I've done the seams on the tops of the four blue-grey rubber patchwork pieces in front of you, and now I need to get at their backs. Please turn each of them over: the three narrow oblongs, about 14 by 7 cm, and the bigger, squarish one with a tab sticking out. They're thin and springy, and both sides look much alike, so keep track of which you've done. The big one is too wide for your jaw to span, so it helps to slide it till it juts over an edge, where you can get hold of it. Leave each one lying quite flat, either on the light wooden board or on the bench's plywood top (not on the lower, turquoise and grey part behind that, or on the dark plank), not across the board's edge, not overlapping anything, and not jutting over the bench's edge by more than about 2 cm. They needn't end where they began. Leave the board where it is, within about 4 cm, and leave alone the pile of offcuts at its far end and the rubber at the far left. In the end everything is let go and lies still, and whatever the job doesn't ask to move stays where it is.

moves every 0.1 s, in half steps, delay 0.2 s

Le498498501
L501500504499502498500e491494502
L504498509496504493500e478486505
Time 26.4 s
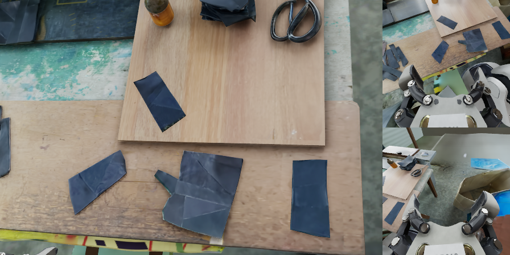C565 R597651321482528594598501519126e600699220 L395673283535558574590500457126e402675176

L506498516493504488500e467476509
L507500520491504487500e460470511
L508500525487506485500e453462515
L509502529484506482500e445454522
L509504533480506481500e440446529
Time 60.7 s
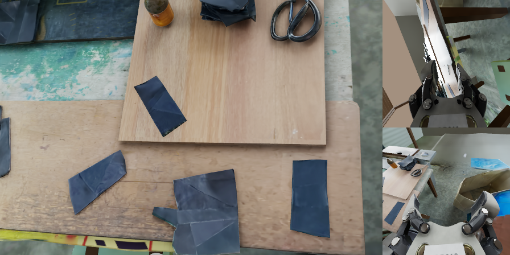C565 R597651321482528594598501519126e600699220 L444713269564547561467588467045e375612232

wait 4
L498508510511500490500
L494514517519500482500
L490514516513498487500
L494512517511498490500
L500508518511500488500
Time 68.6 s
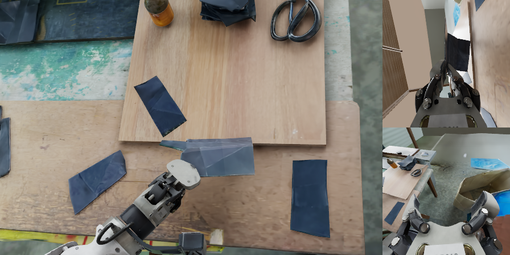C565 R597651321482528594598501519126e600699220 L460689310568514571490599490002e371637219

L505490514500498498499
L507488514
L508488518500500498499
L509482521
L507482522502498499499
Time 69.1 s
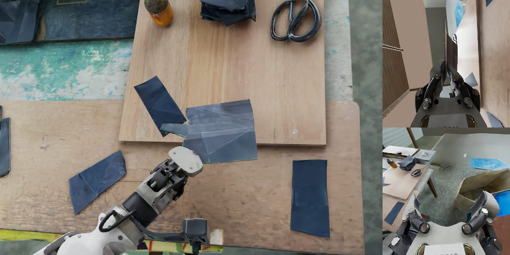C565 R597651321482528594598501519126e600699220 L462686315568513572491599491002e372642218

L509482521
L509482521502500499499
L509482521
L504490515
L503498505
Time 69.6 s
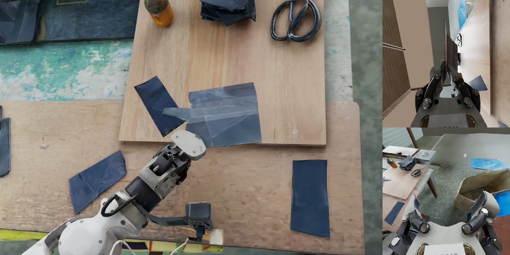C565 R597651321482528594598501519126e600699220 L464680321568510573493599493002e373648218

L502504500
L500506498
L501506496
L501506496
L501506496
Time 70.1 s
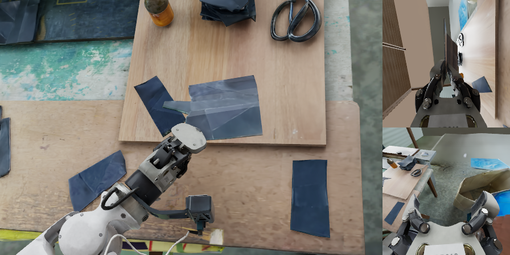C565 R597651321482528594598501519126e600699220 L465680322568510573493599493002e373649218

L500504498
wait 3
L500500500482496479499
L500500500463494458499
L500498500447490440499
L500498502435488429499
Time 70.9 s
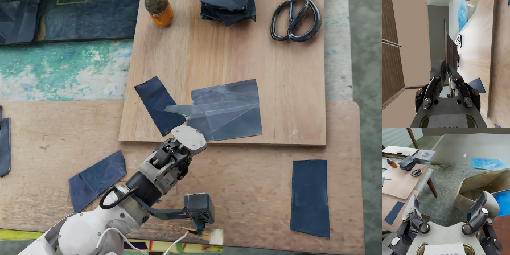C565 R597651321482528594598501519126e600699220 L464681322567510573514595473002e374651217

L502496499430490422499
L502494500429490419499
L500496502429488421499
L500496502429488421499
L500496500427488419499
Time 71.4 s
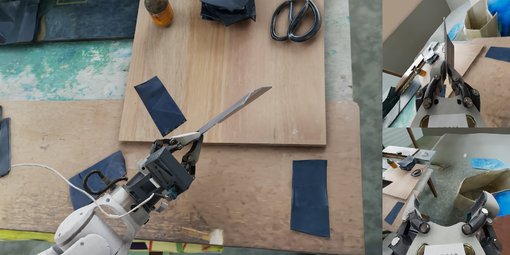C565 R597651321482528594598501519126e600699220 L465681322567511573568529433002e376656214

L500496502427488419499e512524486
L500496502429488421499e511522488
L500498502429488421499
L500496500430488422499
L498496501432488424499
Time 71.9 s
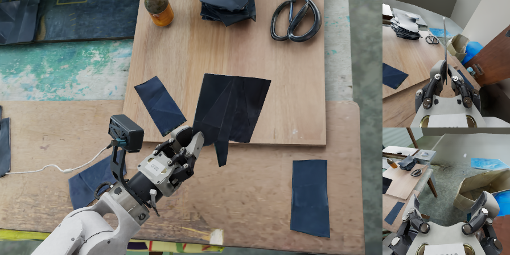C565 R597651321482528594598501519126e600699220 L465681322567511573560434455002e379663210

L498496501438490432499
L498496501445490439499
L497496503456492450499
L500494502465494459499
L501500513480496479499e506512508
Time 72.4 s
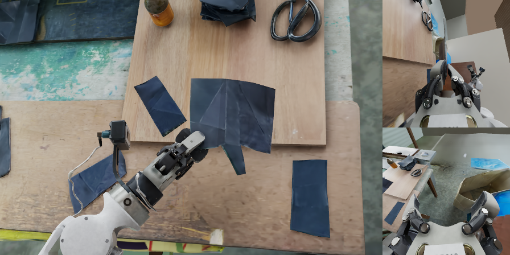C565 R597651321482528594598501519126e600699220 L464681322567511573514401503002e384670208

L505506524495498495499e503508523
L508510529498498501499
L508510527
L508506527
L508508529500500502499
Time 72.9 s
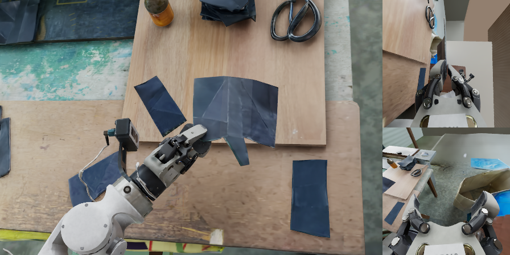C565 R597651321482528594598501519126e600699220 L466683327566513574509401510002e386674211

L509510529498500501499
L509504523
L509506521498498500499
L509508523498498501499
L508510527
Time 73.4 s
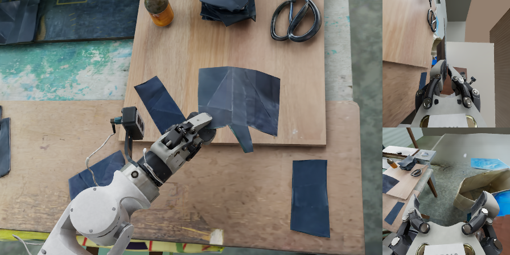C565 R597651321482528594598501519126e600699220 L467686333565516574510401512002e388677217

L508510529500500502499
L510510527
L510508527498500501499
L510510527
L507506522498498500499
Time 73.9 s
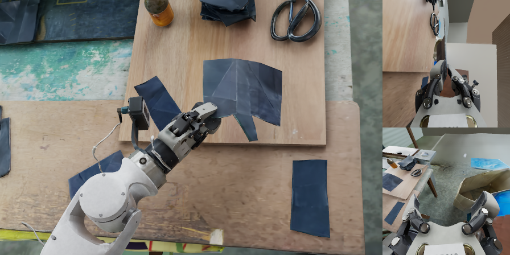C565 R597651321482528594598501519126e600699220 L469689339565518574512402514002e391679222

L507508520498498501499
L509510523
L510512525498500501499
L510514525
L508512527498500501499
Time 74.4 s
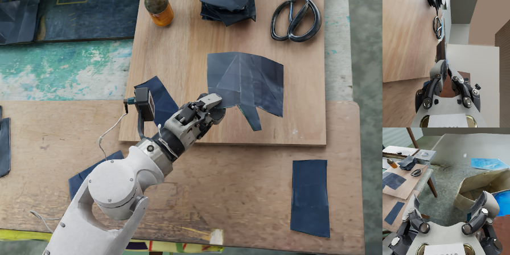C565 R597651321482528594598501519126e600699220 L470693345563522574514402516002e394681228

L508514527498498501499
L510512525498498501499
L510510519
L506514516497500503499
L505520514495500505499
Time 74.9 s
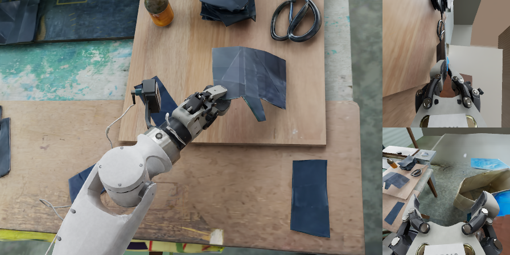C565 R597651321482528594598501519126e600699220 L472697350562525575516403519002e397682233

L505522512495500505499
L505522512495500503499
L506522510495500503499
L506520510495500503499
L505516505495500503499
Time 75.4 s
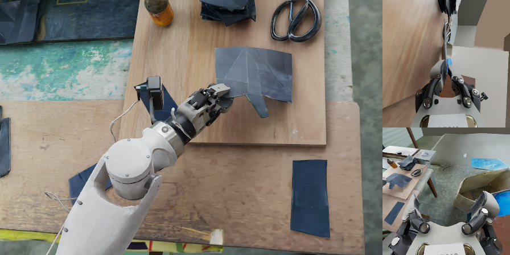C565 R597651321482528594598501519126e600699220 L472703353560531574520405524002e399683236

L504516501
L504514501498500501499
L502514499496500501499
L502512499498500501499
L502510500498500501499
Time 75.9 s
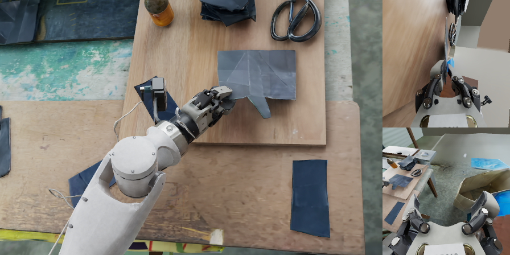C565 R597651321482528594598501519126e600699220 L472707353559535573522406527002e400683237

L502508500
L502504500498500501499
L502506499
L502504499
L500506498498500501499
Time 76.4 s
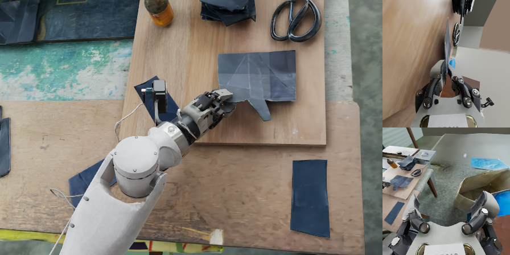C565 R597651321482528594598501519126e600699220 L472709353558537572524407529002e400683237

L500508498
L500506498
L500506500500502500499
L500508498498502501499
L499506498
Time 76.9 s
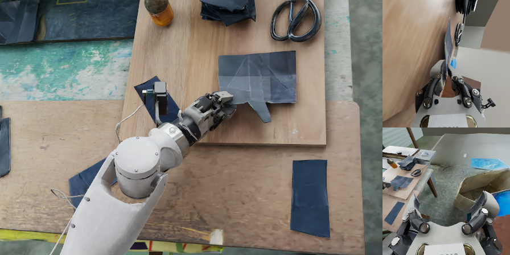C565 R597651321482528594598501519126e600699220 L472711353558539571525408530002e400683237

L499504498
L499506498498500501499
L500506498
hold
hold
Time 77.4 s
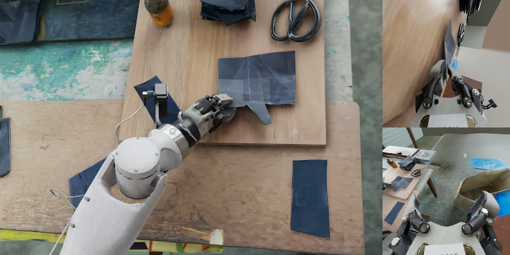C565 R597651321482528594598501519126e600699220 L471713352558541570526409532002e400683237

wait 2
L500498500500500500515
L500498500500500500515
L500496500500500500512
L500496500
L492496492
